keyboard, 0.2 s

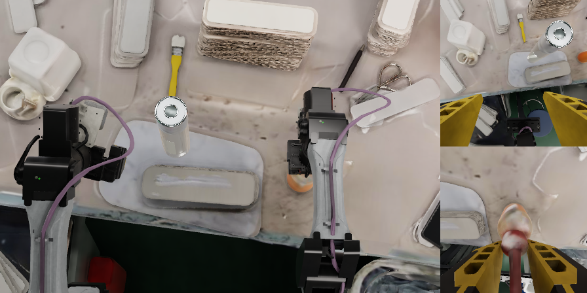R 202 1350 378, 0 100 -3, 100 0 -2, 34. L -232 1178 366, 10 88 46, 97 2 -25, 94. Camera 1476, 1 95 30, 100 -1 0

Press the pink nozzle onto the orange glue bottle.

R> d1 f2 x34
